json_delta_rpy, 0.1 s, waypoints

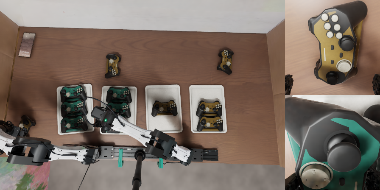R 162 149 72, -9 6 -99, 100 1 -9, 63. L 115 661 104, 2 9 -100, 29 95 9, 92. Camera 142 8 1147, 17 -1 -99, 2 -100 1

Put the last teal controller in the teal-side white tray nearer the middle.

{"right": {"position": {"x": -0.1, "y": -7.9, "z": -24.2}, "rotation": {"roll": -3.3, "pitch": 1.3, "yaw": -0.4}, "grip": 0.24}, "left": {"position": {"x": 0.4, "y": 0.1, "z": 0.3}, "rotation": {"roll": 0.2, "pitch": -0.1, "yaw": -0.1}}}
